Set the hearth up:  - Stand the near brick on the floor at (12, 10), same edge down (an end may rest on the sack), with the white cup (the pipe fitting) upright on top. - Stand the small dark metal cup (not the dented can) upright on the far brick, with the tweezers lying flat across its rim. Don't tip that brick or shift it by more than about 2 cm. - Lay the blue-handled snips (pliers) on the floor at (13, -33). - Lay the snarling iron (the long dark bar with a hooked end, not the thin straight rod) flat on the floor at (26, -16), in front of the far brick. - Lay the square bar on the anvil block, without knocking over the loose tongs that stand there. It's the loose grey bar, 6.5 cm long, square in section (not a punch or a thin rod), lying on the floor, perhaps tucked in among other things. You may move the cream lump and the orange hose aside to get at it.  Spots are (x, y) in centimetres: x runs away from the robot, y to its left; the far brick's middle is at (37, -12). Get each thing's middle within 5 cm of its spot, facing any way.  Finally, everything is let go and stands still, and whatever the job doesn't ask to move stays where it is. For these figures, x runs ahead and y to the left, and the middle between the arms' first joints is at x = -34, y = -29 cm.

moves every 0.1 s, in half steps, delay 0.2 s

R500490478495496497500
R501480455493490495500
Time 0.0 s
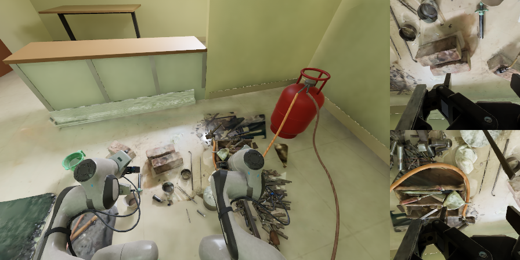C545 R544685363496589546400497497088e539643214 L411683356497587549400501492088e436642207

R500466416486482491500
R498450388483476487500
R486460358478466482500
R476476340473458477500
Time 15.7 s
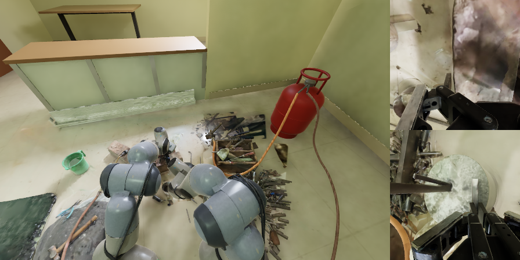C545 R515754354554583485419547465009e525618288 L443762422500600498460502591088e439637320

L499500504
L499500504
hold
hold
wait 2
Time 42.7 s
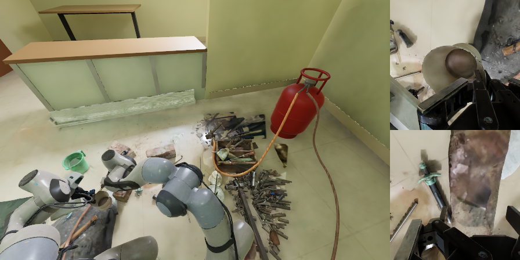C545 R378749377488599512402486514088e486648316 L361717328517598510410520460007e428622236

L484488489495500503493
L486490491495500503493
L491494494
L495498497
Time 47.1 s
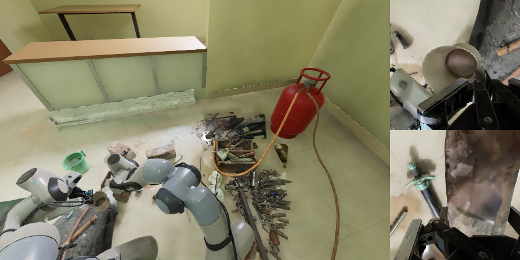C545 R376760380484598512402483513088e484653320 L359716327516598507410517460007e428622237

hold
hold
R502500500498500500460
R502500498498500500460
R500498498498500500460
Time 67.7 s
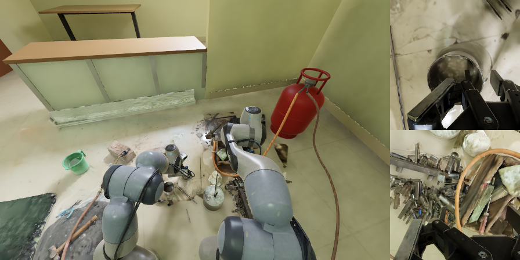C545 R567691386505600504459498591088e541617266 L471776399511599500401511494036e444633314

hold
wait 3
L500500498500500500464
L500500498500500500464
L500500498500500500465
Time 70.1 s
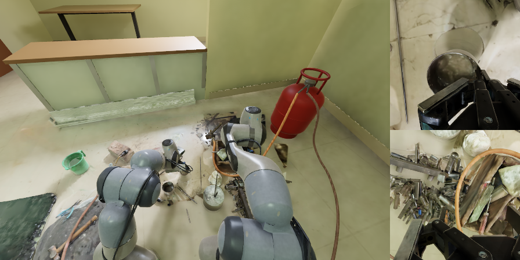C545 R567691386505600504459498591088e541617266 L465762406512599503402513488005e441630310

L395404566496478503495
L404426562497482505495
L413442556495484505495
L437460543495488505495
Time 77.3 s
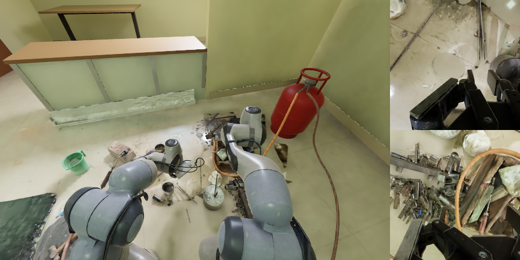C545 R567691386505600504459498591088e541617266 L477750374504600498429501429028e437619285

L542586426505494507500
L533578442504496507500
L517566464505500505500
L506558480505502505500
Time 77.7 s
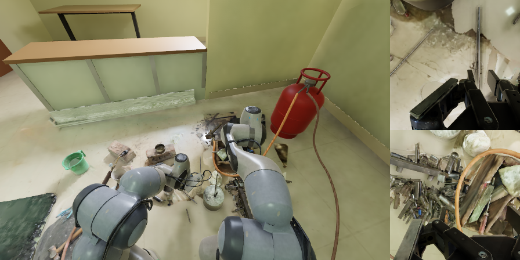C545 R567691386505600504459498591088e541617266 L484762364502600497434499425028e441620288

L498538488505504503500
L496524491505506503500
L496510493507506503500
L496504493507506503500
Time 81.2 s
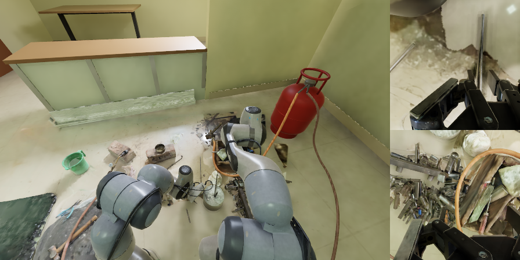C545 R567691386505600504459498591088e541617266 L485779361500600499434499425028e447625299

hold
hold
hold
L500500498500498500472
L500500498500498500472
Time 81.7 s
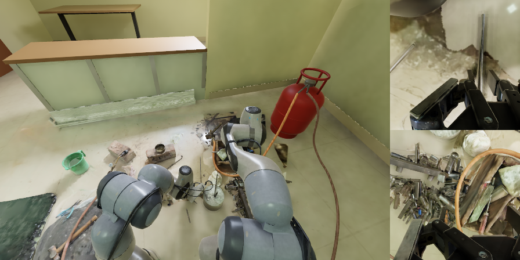C545 R567691386505600504459498591088e541617266 L485779361500600499434499425028e447625299

L500500498500498500472
L500502498500500500487
L500502498500500500491
L500502498500500500491
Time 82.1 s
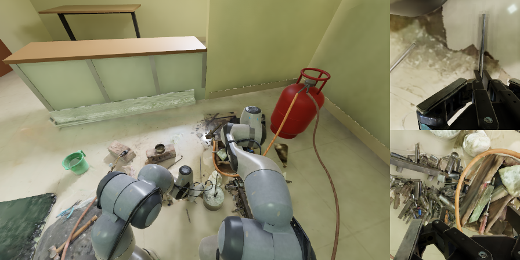C545 R567691386505600504459498591088e541617266 L485779361500600500434500425009e447624299

L500502498500500500491
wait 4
L494480501
L491456508
L475446529
L459434551
L454434558
L448434567
L449436569
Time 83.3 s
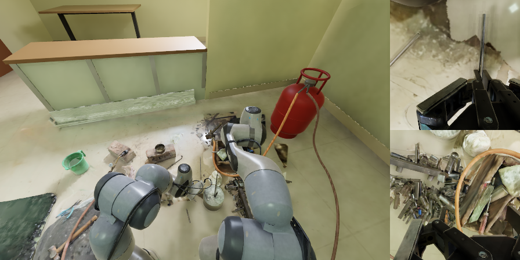C545 R567691386505600504459498591088e541617266 L481775366500600501436500423009e445624298

L449438571
L465448552496504499491
L461436561495504497491
L453424572495504497491
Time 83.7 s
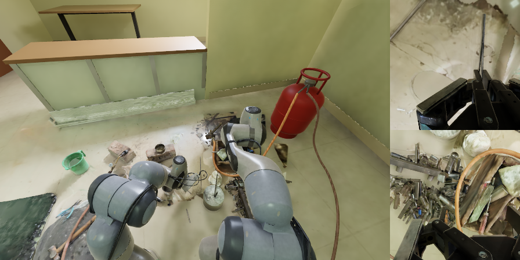C545 R567691386505600504459498591088e541617266 L473769377499600502436500423009e442623298

L444404587495504497491
L437388594495504495491
L441378591495504495491
L448372588496504493491
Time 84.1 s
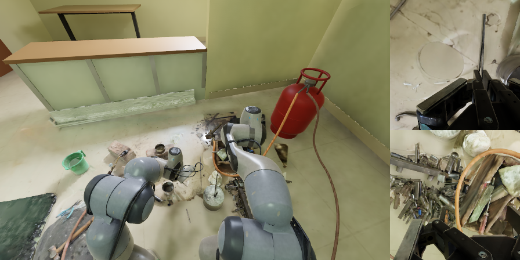C545 R567691386505600504459498591088e541617266 L463759391497600502436499423009e439623299

L453370583496504493491
L457370580494504491491
L457374580494504491491
L458376584494506491491
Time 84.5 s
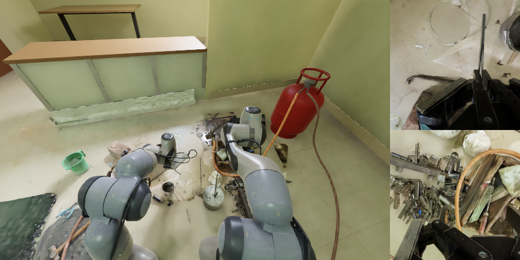C545 R567691386505600504459498591088e541617266 L454745403496600502436499423009e437623299

L459402583494506489491
L465428582494506489491
L470452584494506489491
L470482585494506489491
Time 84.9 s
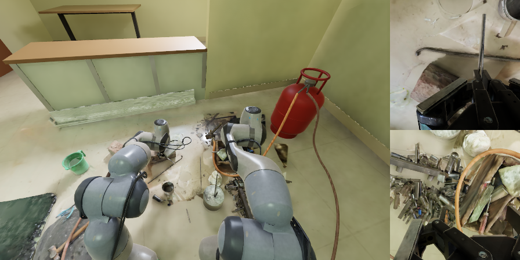C545 R567691386505600504459498591088e541617266 L444730414495600502436499423009e435624301

L472500587494506489491
L470512587494506489491
L472522585494506489491
L474524583494508489491
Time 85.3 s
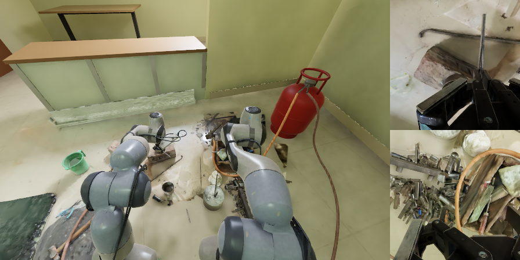C545 R567691386505600504459498591088e541617266 L436730426495600502437499423009e434629310

L478522576494508489491
L492510555495508487491
L499508545495506487491
L503504536495506487491
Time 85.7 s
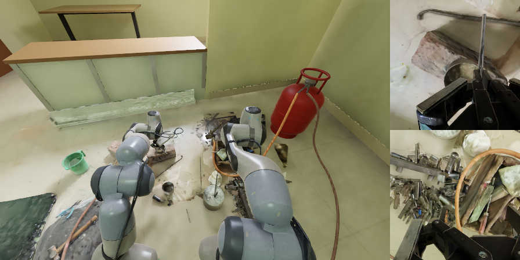C545 R567691386505600504459498591088e541617266 L429737437494600501437497423009e433636320

L504502532495506487491
L506500529498508488491
L509496525498508488491
L514496518497506486491
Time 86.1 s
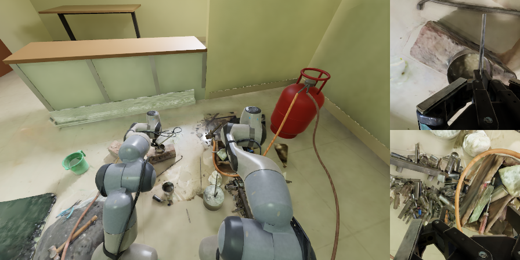C545 R567691386505600504459498591088e541617266 L427740440495600501437497423009e433640324

L517496513497506486491
L518498509497506486491
L518500509498508488491
L518500509498508488491
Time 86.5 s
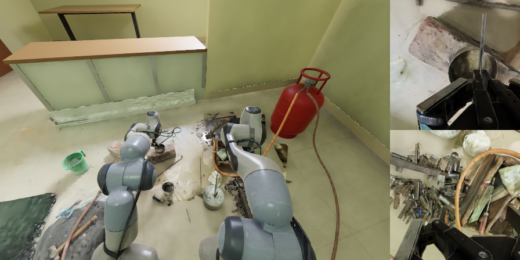C545 R567691386505600504459498591088e541617266 L426742441495600500437497423009e433642326

L518496511500506488491
L518494511500506488491
L518494511500506488491
L518494511500506488491
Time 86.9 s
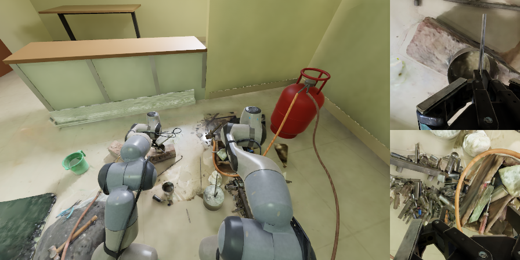C545 R567691386505600504459498591088e541617266 L426743441495600500436497423009e433642326

L518494511500506488491
L518494511500506488491
L516494509500506490491
L511494506498504492491
L509496502
L508496498
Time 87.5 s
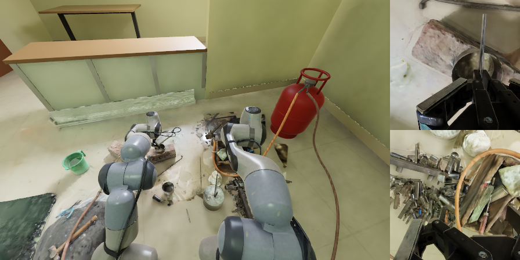C545 R567691386505600504459498591088e541617266 L427743443499600501435500424009e433643327

L507496496
L507496495
L507496493
L507494493
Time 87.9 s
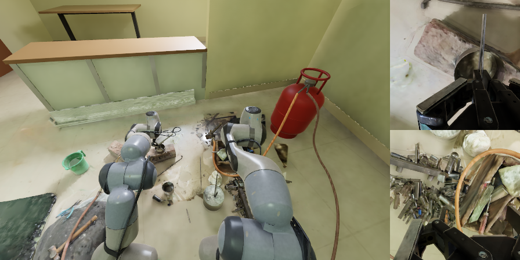C545 R567691386505600504459498591088e541617266 L428743443499600501435500424009e433643327

L507494493
L507494493
L507494493
L507494493
L505496493
L503496495
L502496498
hold
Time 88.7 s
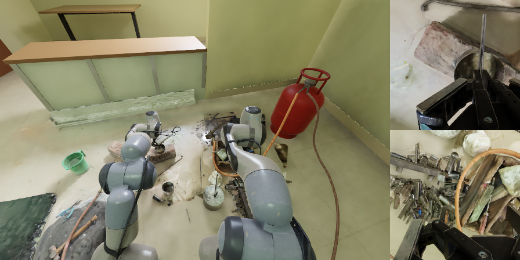C545 R567691386505600504459498591088e541617266 L428743442500600499434499424009e433643327

hold
L500496500500500500517
L500496500500500500517
L500498500502500500517
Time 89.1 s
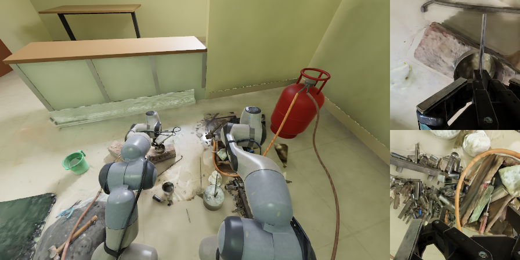C545 R567691386505600504459498591088e541617266 L428743442500600499434499424009e433643327

L500498500502500500509
hold
hold
hold
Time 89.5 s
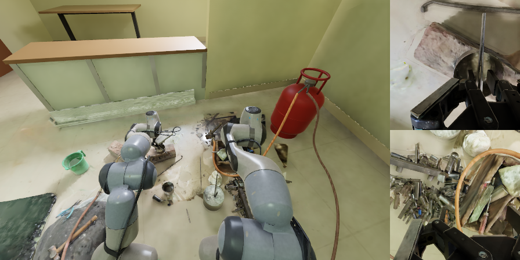C545 R567691386505600504459498591088e541617266 L428743442500600499434500424026e433643327

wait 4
L500474498
L497448496
L475422478498502498500
L453404458495504497500
L419402430491506496500
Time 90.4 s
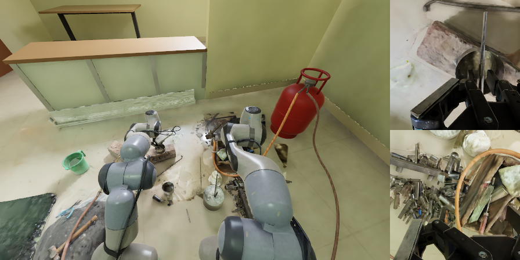C545 R567691386505600504459498591088e541617266 L427737443500600501434501425026e431641325

L396408408490506492500
L383418393490506490500
L379428381490506490500
L377440375488508490500
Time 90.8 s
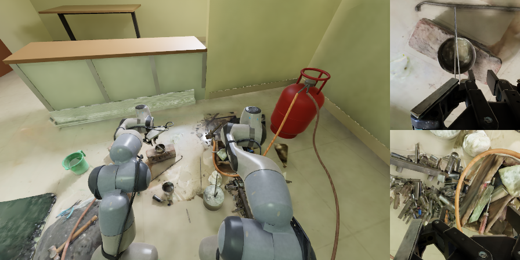C545 R567691386505600504459498591088e541617266 L414725435503600498431501427026e427636319

L379450373488508490500
L379466375488508490500
L378480377490506490500
L376500380490506490500
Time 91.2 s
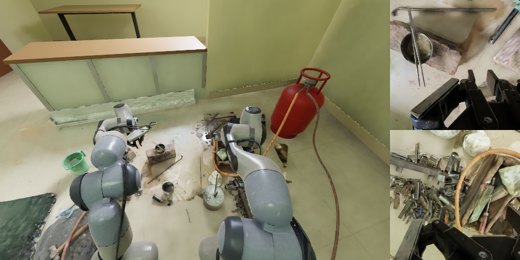C545 R567691386505600504459498591088e541617266 L393716420507600493428501431026e421630311

L375514382489506488500
L377528384489508488500
L378536388489508488500
L379540392490506490500
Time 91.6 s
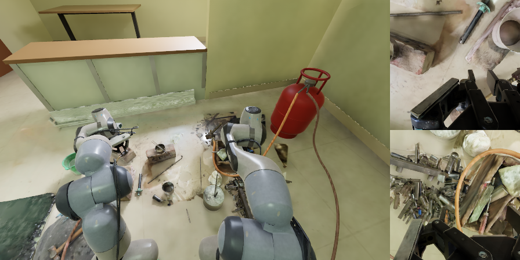C545 R567691386505600504459498591088e541617266 L368718402512599488425502434026e415627306

L379542395490506490500
L376548400488506490505
L375552403487506488505
L375558405487506488506
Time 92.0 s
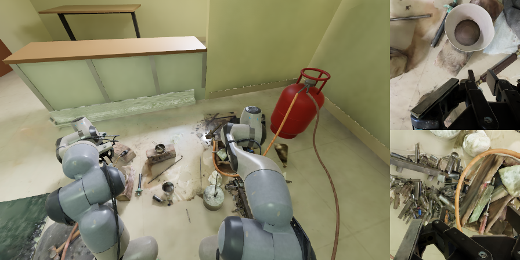C545 R567691386505600504459498591088e541617266 L349723386516597484422503438028e409629305

L373560407487506488500
L374562409488508490500
L374564411488508490500
L376570410486508491500
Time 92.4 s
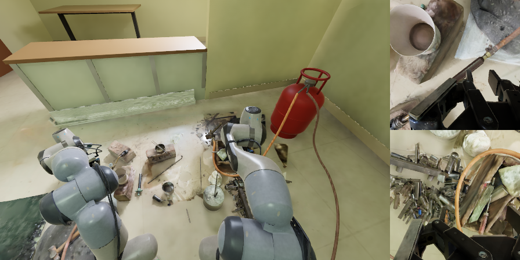C545 R567691386505600504459498591088e541617266 L330733370521596480419505441031e401633306

L378572410486508491500
L380576408486508491500
L382578407486508491500
L391574412486506493500
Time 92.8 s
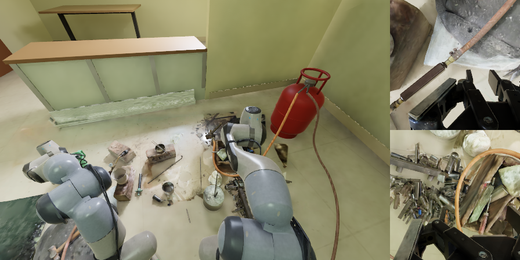C545 R567691386505600504459498591088e541617266 L315743357524594476417507444031e392639309

L398568418486506493500
L415556433487506494500
L430546445487506494500
L458538463489504498500
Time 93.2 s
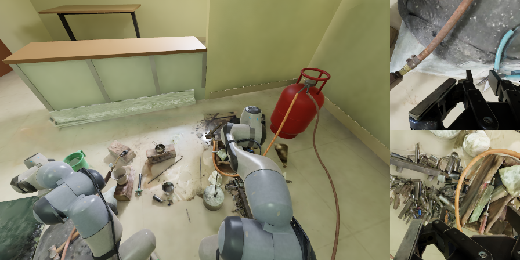C545 R567691386505600504459498591088e541617266 L299756343527592473416509447031e381649310

L478534474490502500500
L491520485492502500500
L492508491492502502500
L489500494493502504500
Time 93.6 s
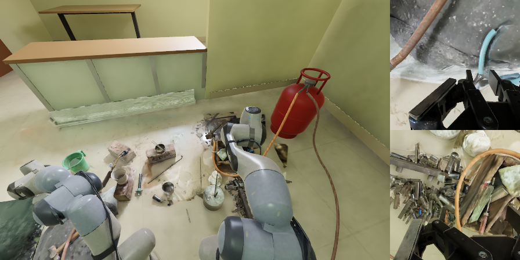C545 R567691386505600504459498591088e541617266 L297761339529591471416510447031e377654311

L489496494495502503500
L489496494495502503500
L489498494493502504500
L489498494493500504500
L489498494493500504500
L489498494493500504500
L489498494493500504500
L489498494493500504500
L489498494493500504500
L493498493495500503500
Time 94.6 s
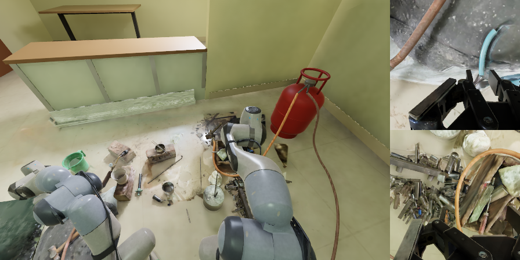C545 R567691386505600504459498591088e541617266 L296761339529591471415510447031e377654311

L497498495
L499498494
L499498494
L499498494
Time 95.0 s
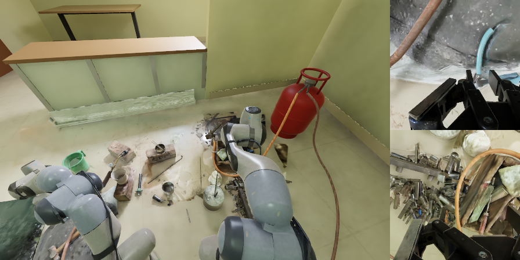C545 R567691386505600504459498591088e541617266 L295761339528591470415508447031e377655312

L499498496
hold
hold
hold
hold
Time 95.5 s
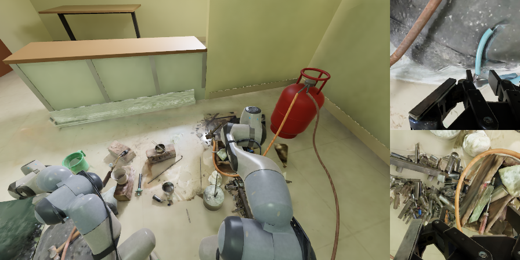C545 R567691386505600504459498591088e541617266 L295761339528591469415508448031e377655312

hold
L502506491498500502500
L506516487501500506500
L509528484503500505500
L513538481503500505500
L517534482
L517530484
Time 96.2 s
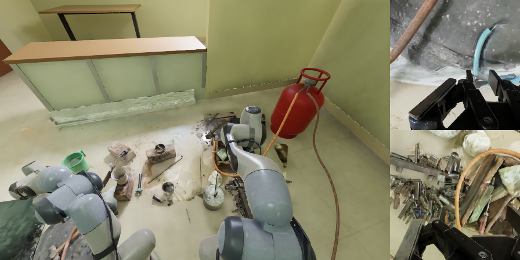C545 R567691386505600504459498591088e541617266 L295764337526591469415507448031e377655312

L518524486
L516522489
L516520489
L515520491
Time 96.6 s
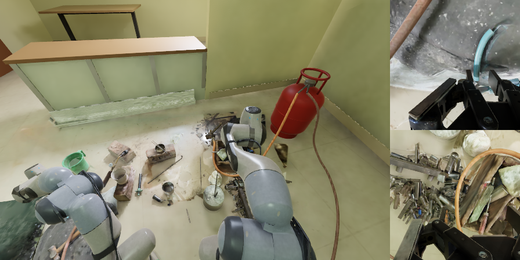C545 R567691386505600504459498591088e541617266 L296768336526591469415506447031e377655312

L515520491
L515520491
L513516493
L511512496
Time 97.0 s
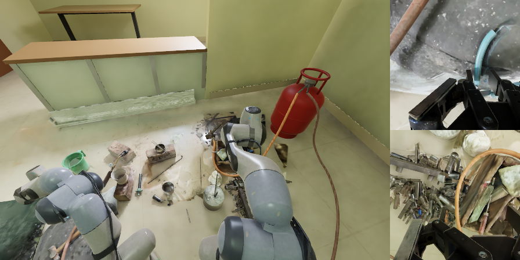C545 R567691386505600504459498591088e541617266 L296770335526591468415506447031e377655312

L512508498
L510506498
L510506498
L510506498
L510506498
L510506498
L512506498
L512506498
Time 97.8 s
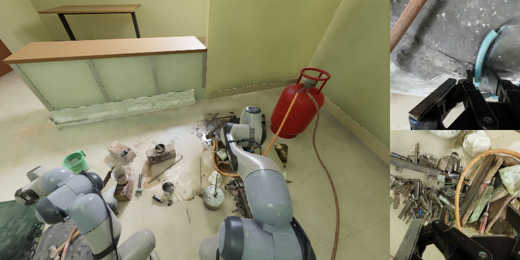C545 R567691386505600504459498591088e541617266 L297771335525592469415506447031e378655312

L512504498
L512504498
L512504498
L512504498
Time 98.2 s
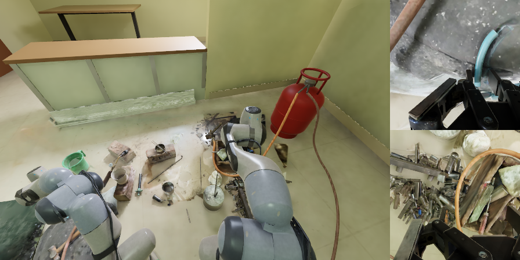C545 R567691386505600504459498591088e541617266 L297771335524592469415505448031e378654312

L512504498502500498468
L512504498502500498468
L512504498502500498469
L516506499501500496483
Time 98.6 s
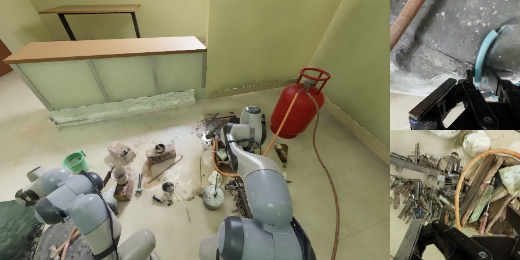C545 R567691386505600504459498591088e541617266 L296771334523592470415504448014e378653312

L516506499501500496488
L516504499501500496488
L516504499501500496488
L516504499
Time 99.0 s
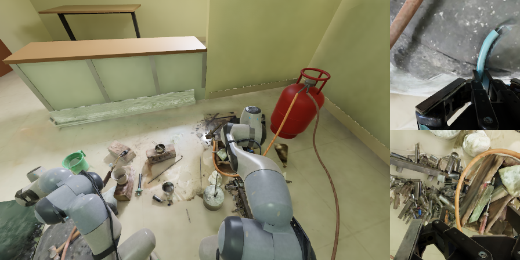C545 R567691386505600504459498591088e541617266 L296771334523592470415504448011e378653312

L516504499
L516504499
L516504499
L517480505
L518456509
L540426518503502495490
L558396527505506497490
L582370535506510501490
L601352535508514500490
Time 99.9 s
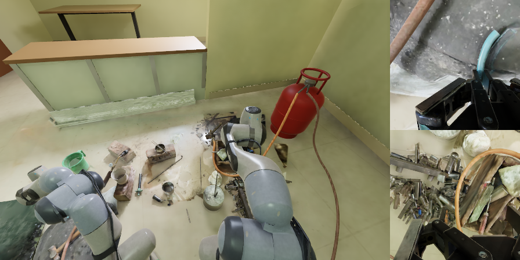C545 R567691386505600504459498591088e541617266 L300767336524592470414506449011e382649311

L614344532509514502490
L620344529509514502490
L622348527509514504490
L622354527507512505490
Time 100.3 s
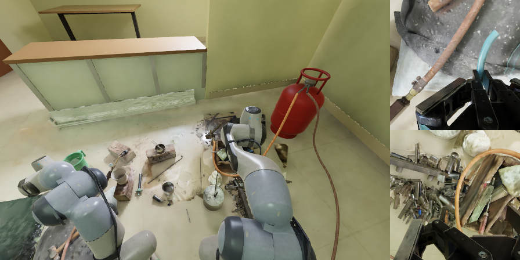C545 R567691386505600504459498591088e541617266 L318746344522594472410508458011e395634303

L624362526507512505490
L626368528507512505490
L630378529509514506490
L632386529509514506490
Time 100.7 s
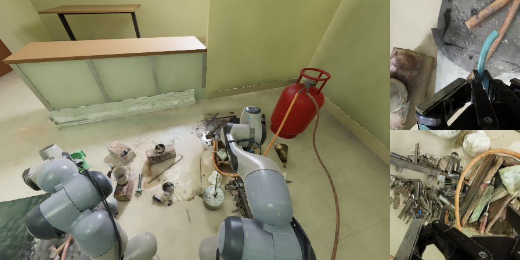C545 R567691386505600504459498591088e541617266 L338729350519595474406510467011e409623292

L638398526509514506490
L642406525509514506490
L645418524510512508490
L647428524510512508490
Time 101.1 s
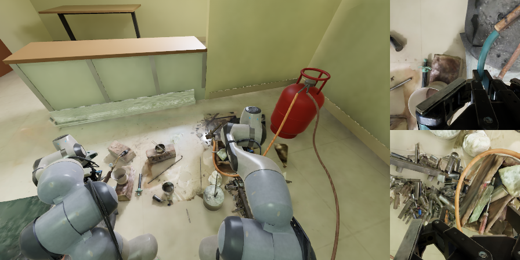C545 R567691386505600504459498591088e541617266 L361718356516596477403510476011e419618279

L649442523510512508490
L650450525509512506490
L653462529511512506490
L654468535513510506490
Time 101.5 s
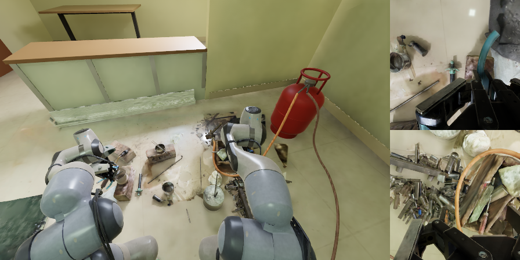C545 R567691386505600504459498591088e541617266 L386714359511597478401508486011e426616269

L657478540515510503490
L660486544516510501490
L658498546516510499490
L658506546518510498490
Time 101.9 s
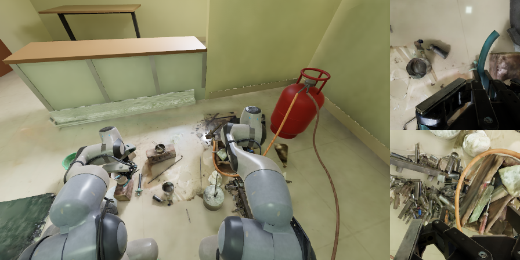C545 R567691386505600504459498591088e541617266 L411715363505598480400505496011e430616263

L654520547516508497490
L652530547516508497490
L646544548516510497490
L643556553514510497490
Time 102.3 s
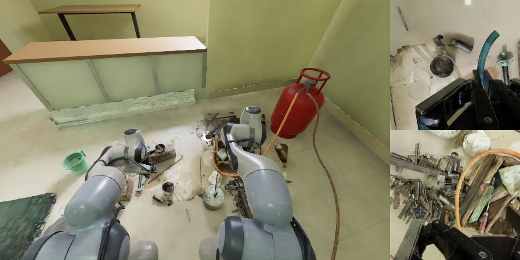C545 R567691386505600504459498591088e541617266 L431721366503599485400503504011e432616263

L638574558511510496490
L634586561509510494490
L631598564509508494490
L627604565507508495490
